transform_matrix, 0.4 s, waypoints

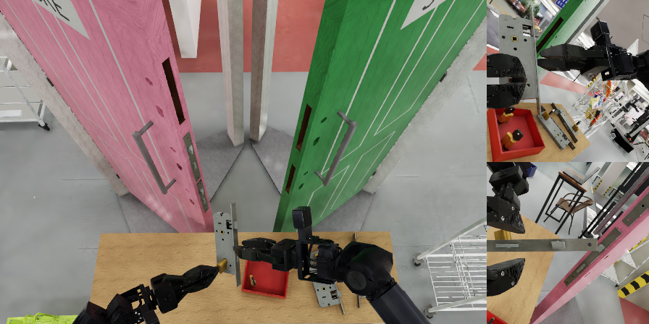R 411 1 101, 31 81 -50, 48 -58 -66, 40. L 351 75 74, 39 -91 -15, -68 -17 -72, 6. Camera 149 -3 1148, 44 -1 -90, -4 -100 0
right matrix: 0.824 0.476 0.308 0.411 0.034 -0.584 0.811 0.001 0.566 -0.658 -0.497 0.101; gripper: 0.040
left matrix: -0.625 -0.678 0.386 0.351 -0.381 -0.167 -0.909 0.075 0.681 -0.716 -0.154 0.074; gripper: 0.006

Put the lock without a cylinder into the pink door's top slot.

right matrix: 0.823 0.477 0.307 0.415 0.032 -0.579 0.814 0.010 0.567 -0.661 -0.492 0.096; gripper: 0.000
left matrix: -0.626 -0.678 0.386 0.351 -0.381 -0.166 -0.909 0.075 0.681 -0.716 -0.154 0.074; gripper: 0.000
